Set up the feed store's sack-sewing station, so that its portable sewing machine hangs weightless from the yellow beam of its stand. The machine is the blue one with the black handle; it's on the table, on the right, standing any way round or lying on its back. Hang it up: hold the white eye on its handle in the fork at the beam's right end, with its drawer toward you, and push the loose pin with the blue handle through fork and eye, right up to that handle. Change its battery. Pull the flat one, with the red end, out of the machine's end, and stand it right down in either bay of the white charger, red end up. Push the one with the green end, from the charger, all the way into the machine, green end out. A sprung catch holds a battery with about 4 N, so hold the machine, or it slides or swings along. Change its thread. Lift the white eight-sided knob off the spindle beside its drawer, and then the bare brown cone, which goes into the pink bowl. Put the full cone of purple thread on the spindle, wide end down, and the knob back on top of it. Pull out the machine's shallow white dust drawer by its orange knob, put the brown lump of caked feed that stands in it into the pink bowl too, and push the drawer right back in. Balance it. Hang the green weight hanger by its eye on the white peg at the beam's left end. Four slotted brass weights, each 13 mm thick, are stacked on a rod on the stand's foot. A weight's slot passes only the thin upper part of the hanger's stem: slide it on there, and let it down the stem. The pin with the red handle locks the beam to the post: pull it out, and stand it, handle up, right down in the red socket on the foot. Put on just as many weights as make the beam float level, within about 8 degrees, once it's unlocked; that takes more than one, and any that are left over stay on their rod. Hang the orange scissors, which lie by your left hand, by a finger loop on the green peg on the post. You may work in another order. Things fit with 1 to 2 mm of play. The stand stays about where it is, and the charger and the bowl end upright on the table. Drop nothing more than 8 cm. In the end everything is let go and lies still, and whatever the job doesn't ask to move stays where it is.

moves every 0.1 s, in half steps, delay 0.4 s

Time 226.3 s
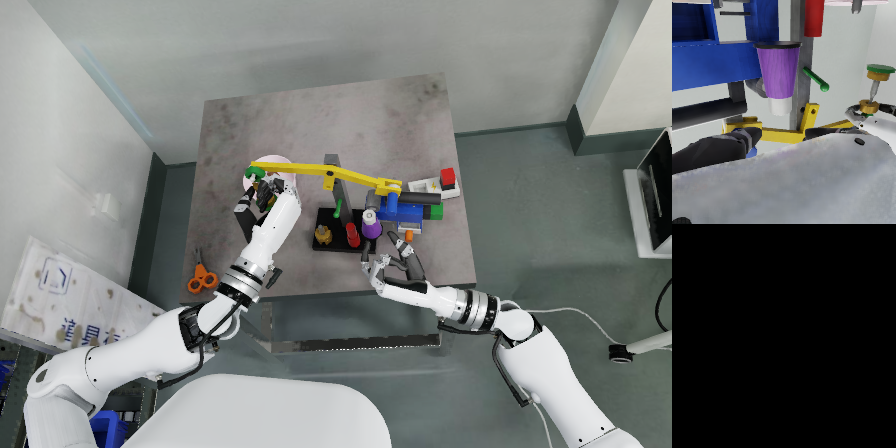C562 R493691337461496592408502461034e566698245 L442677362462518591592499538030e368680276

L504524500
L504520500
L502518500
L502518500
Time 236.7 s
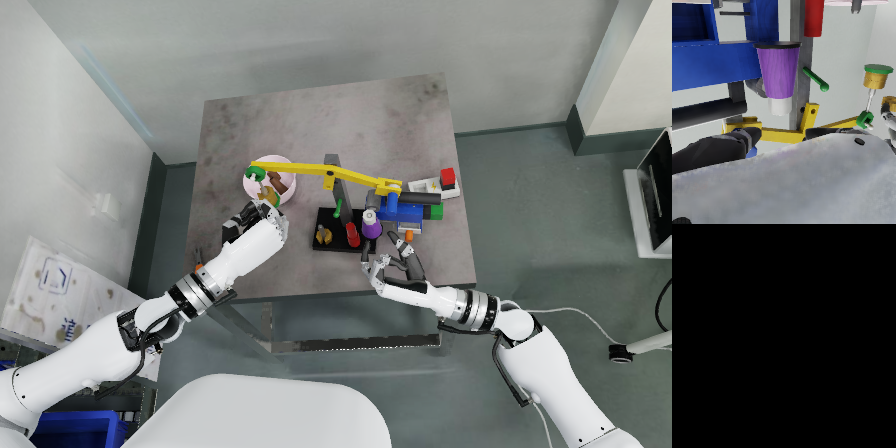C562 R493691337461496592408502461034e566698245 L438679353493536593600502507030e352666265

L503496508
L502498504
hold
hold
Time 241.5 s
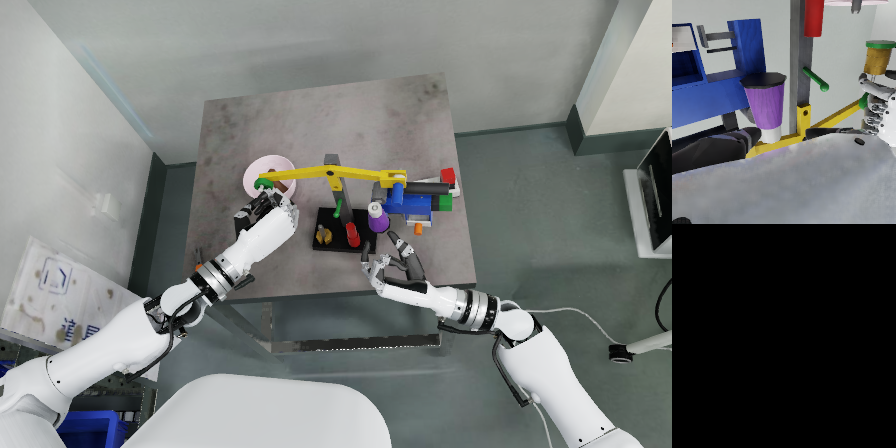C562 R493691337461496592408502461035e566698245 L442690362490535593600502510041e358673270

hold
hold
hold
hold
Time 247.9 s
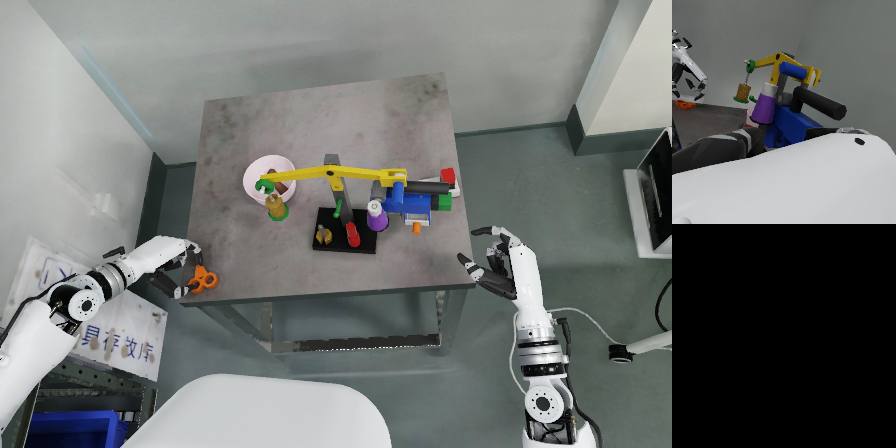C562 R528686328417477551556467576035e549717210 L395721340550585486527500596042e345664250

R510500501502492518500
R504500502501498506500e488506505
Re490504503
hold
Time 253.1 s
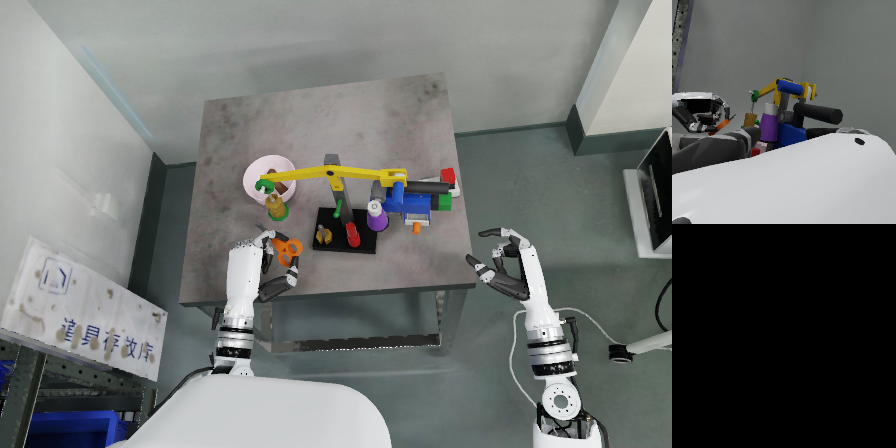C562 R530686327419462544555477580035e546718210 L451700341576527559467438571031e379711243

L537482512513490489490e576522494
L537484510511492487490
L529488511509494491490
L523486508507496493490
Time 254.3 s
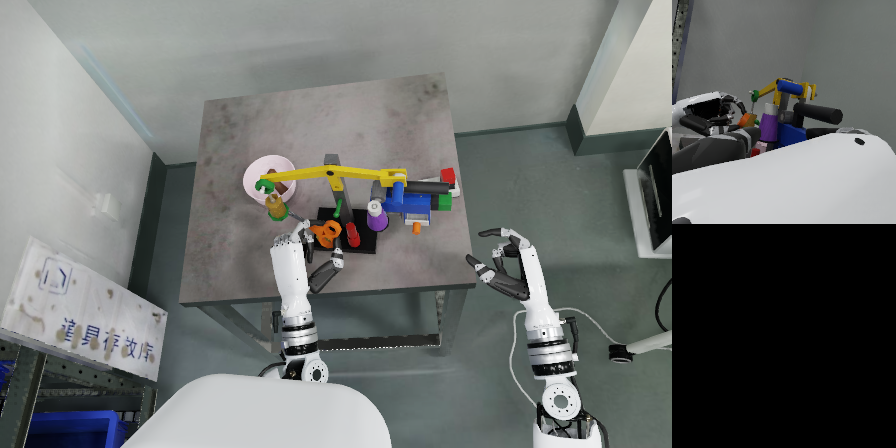C562 R530686327419462544555477580035e546718210 L468693346568500573446433551031e408719245

hold
hold
L500496502
L500496502
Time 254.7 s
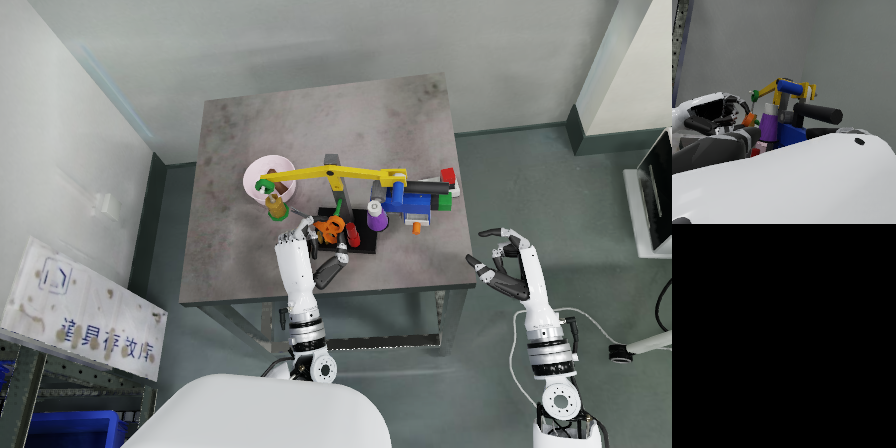C562 R530686327419462544555477580035e546718210 L470693347567497574444433548031e410719247

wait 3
L500500504500496496490
L499500508497494490490
L501498510497494488490
L501496510497492490490
L502500516497496492490e510494519
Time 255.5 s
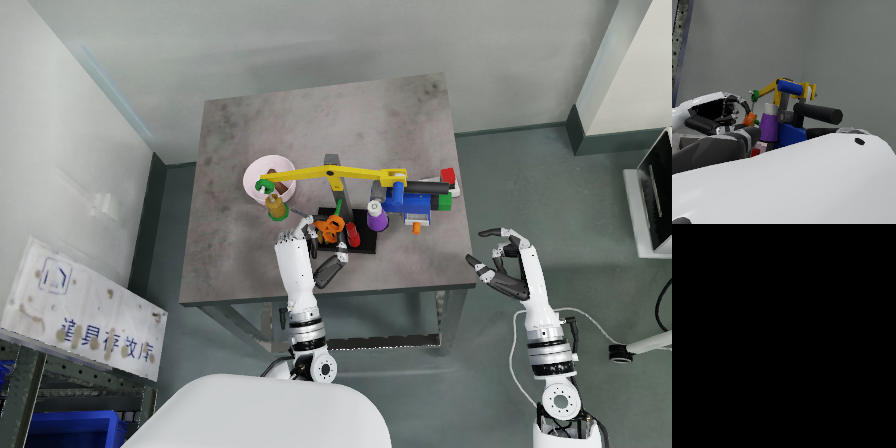C562 R530686327419462544555477580035e546718210 L469693347567496574443433548031e410719247

L502504522497500494490e501492526
L503504524500500498490
L504504520500500496490
L504502516
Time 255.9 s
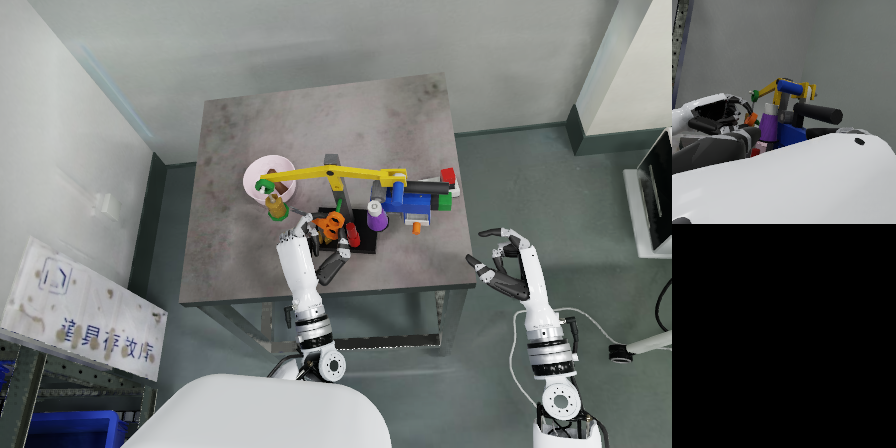C562 R530686327419462544555477580035e546718210 L470693350563493578436439547031e415719248

L501500510
L501500508495502490490
L501504510490504481490e503498508
L503504510490504479490e505498508
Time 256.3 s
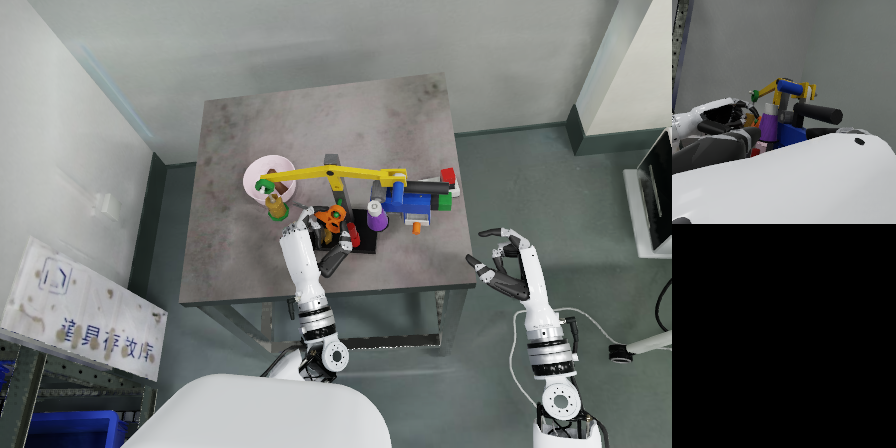C562 R530686327419462544555477580035e546718210 L470694353563493578435440547031e416718251

L503500510492504481490
L501498506495502488490
L500496502
hold
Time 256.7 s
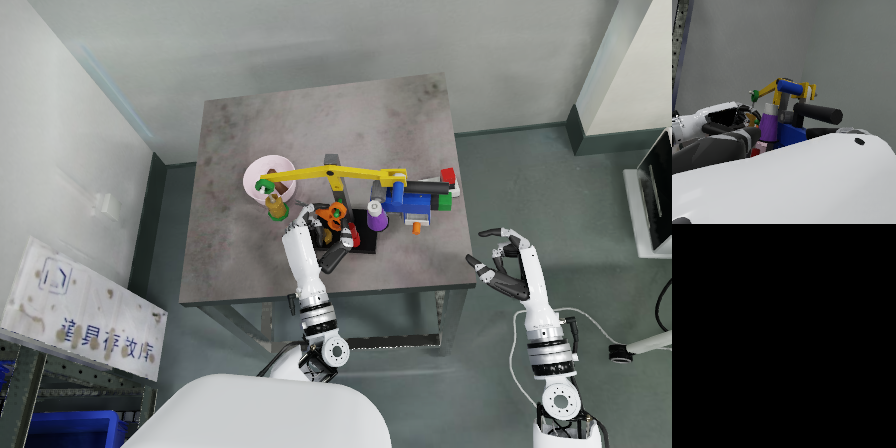C562 R530686327419462544555477580035e546718210 L470696356563491577431450551031e417717252

hold
hold
hold
hold
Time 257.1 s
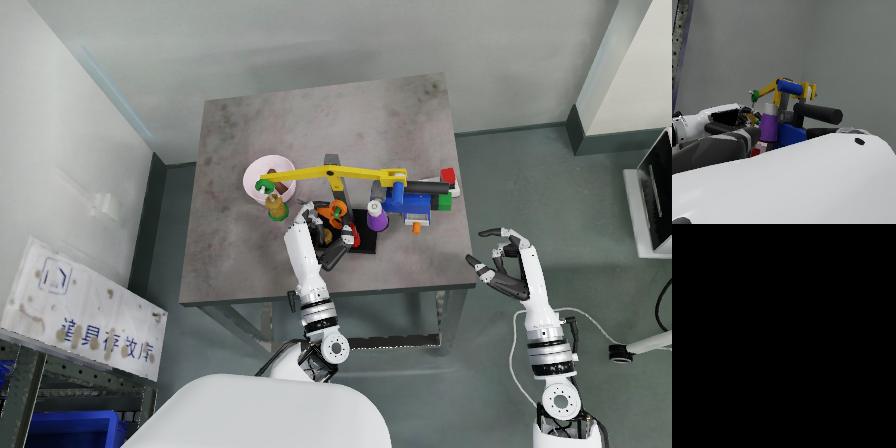C562 R530686327419462544555477580035e546718210 L470695357564490577429454553031e418717252

hold
L502500500500500500522
L500500500500500500522
L500500500500500500519
L500500500500500500506
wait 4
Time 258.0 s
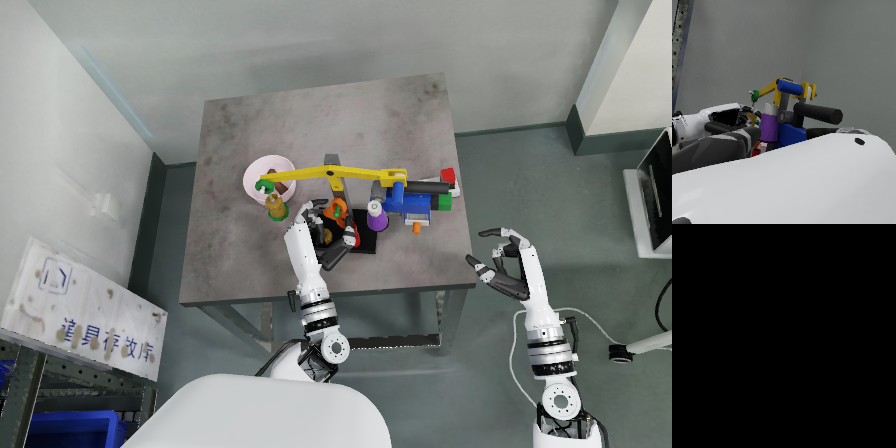C562 R530686327419462544555477580035e546718210 L471695357564490577429454553044e418717252

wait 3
L499500492
L498500484
L498502480
L498502480
L497502468
L495502456
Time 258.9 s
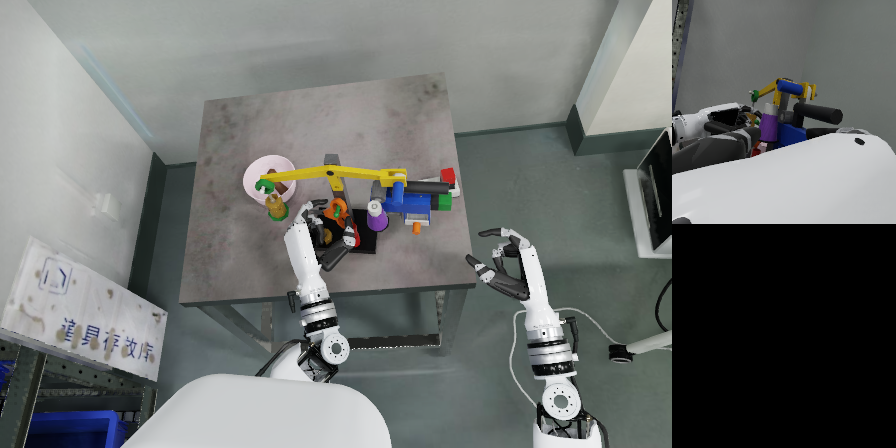C562 R530686327419462544555477580035e546718210 L471695356564490577429455553044e418717251

L480502446500506498500e454510467
L464498442498512496500e430508461
L443496456498516496500
L434496467497520494500
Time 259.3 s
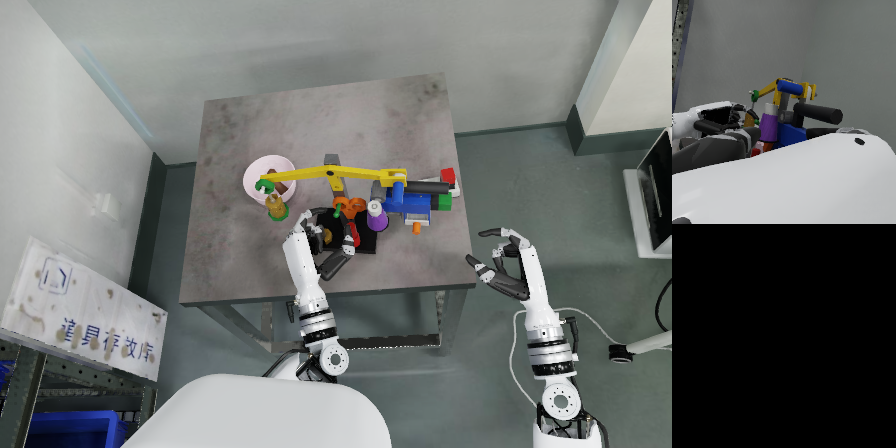C562 R530686327419462544555477580035e546718210 L470695351564490577429454553044e415719248

L425494474498518496500
L450496483498512498500
L450496487498512498500
L440492488497518494500
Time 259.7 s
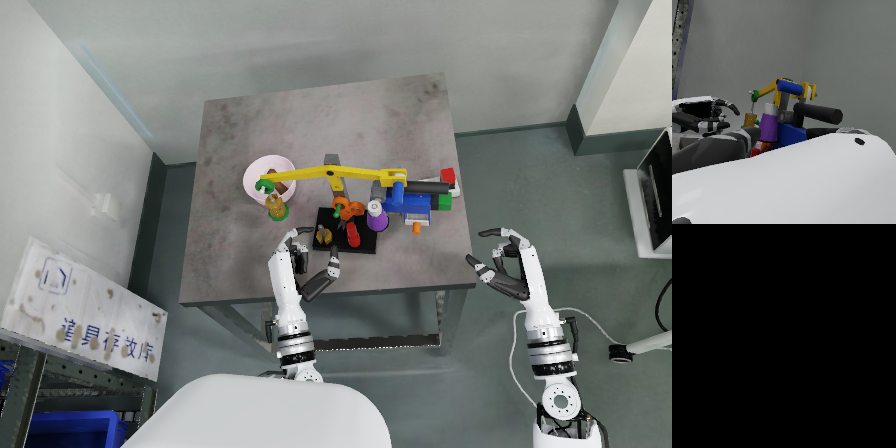C562 R530686327419462544555477580035e546718210 L461694340572488569433458562044e401719240

L422490488500518496500
L445494492500512498500
L447496492498512498500
L438492488497518494500
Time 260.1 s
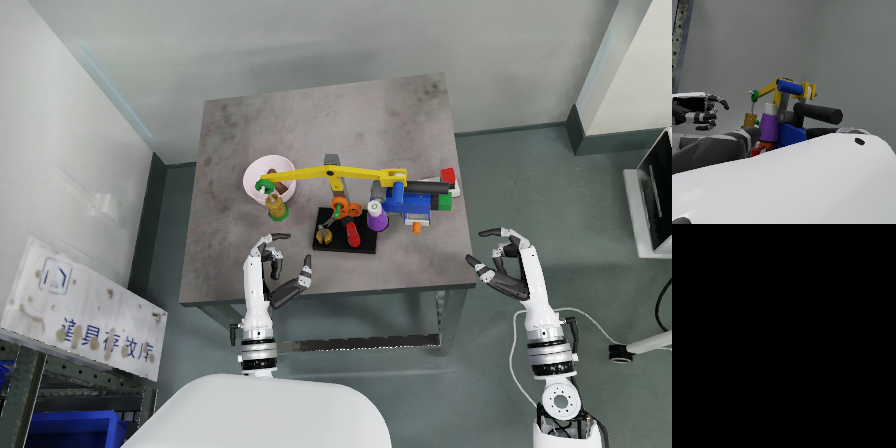C562 R530686327419462544555477580035e546718210 L450692338578486560439462570044e385715236

L422490488498520496500
L447496492498512500500
L449498493498510500500e459464478
L449496489498514496500e461462476
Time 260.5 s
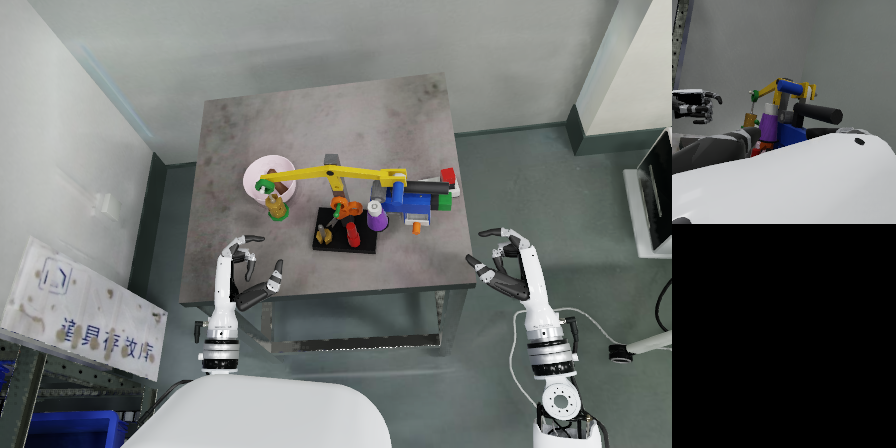C562 R530686327419462544555477580035e546718210 L438690336584483551446465577044e371708232

L445498492498512498500
L457500493498510498500
L465500494498508498500
L479502496
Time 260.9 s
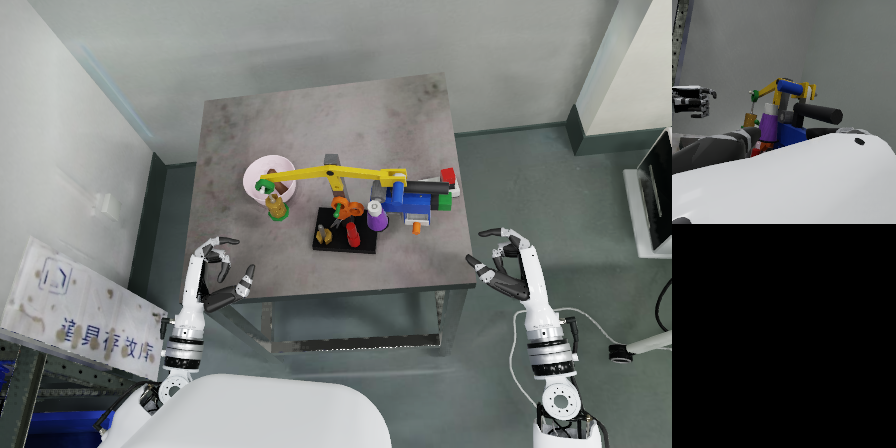C562 R530686327419462544555477580035e546718210 L429688334588482543453467582044e361700228

L484502498498504500500
L483500496500506498500
L481498496500506500500
L483500496498506500500
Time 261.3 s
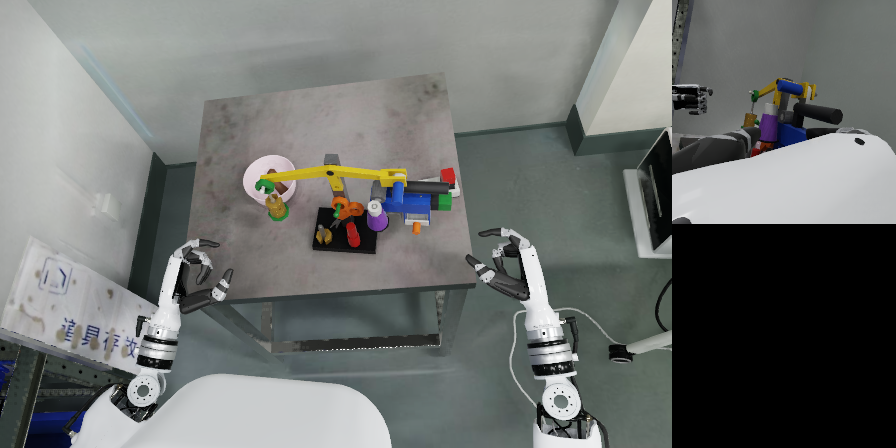C562 R530686327419462544555477580035e546718210 L421688333591480537458469585044e355693225

L483500496500506500500
L484500498500506498500
L486500498
L492500499
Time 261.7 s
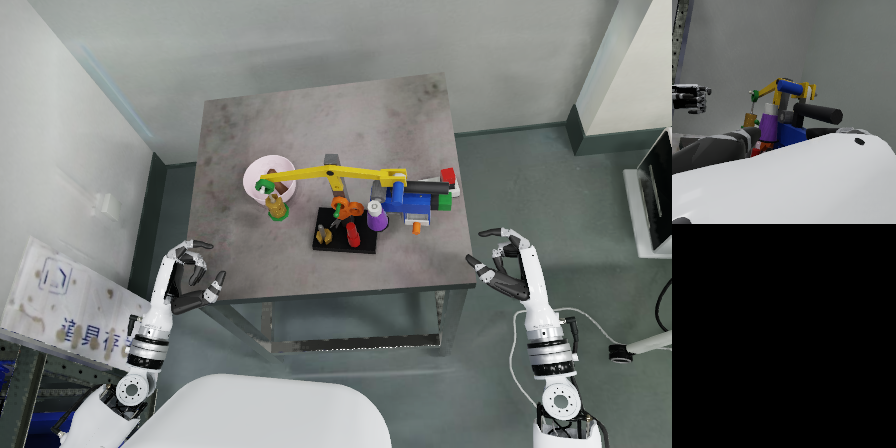C562 R530686327419462544555477580035e546718210 L418687332592480533462470587044e353690225

hold
hold
hold
hold
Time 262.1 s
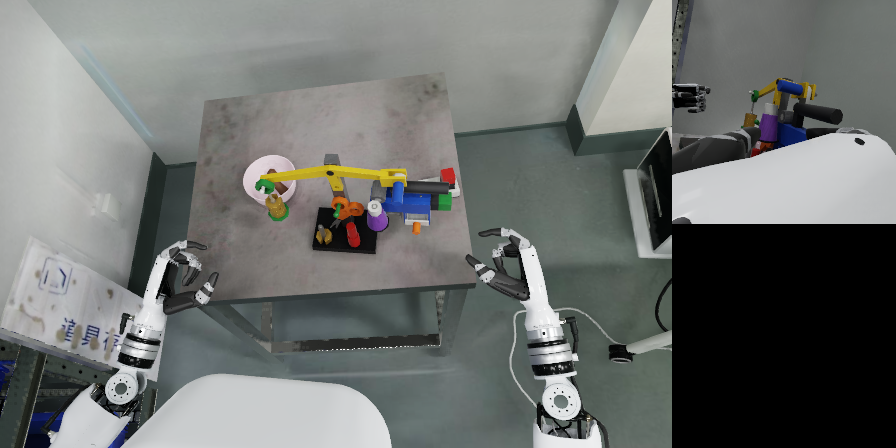C562 R530686327419462544555477580035e546718210 L416687331593479531464470588044e351688225

hold
hold
hold
hold
